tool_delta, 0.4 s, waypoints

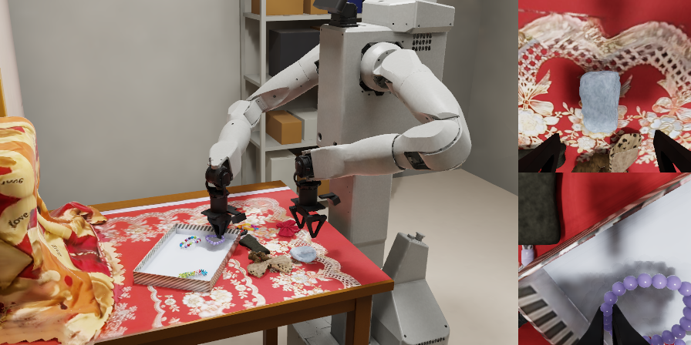R -130 841 1703, 1 100 1, -67 1 -74, 7. L 149 773 1599, 1 100 -1, 41 -2 -91, 73. Camera 875, 0 34 94, 100 0 0

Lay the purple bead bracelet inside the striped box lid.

R502500513499500499493 L500500500500500500501
